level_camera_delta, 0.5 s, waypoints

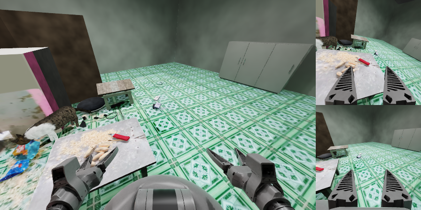R 297 450 306, 0 37 93, 100 0 0, 119. L -253 467 302, -2 39 92, 95 -28 14, 119. Base. Camera 689, 0 54 84, 100 0 0

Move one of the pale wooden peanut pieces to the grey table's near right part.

R500500500 L500500500500500500499 B515502495
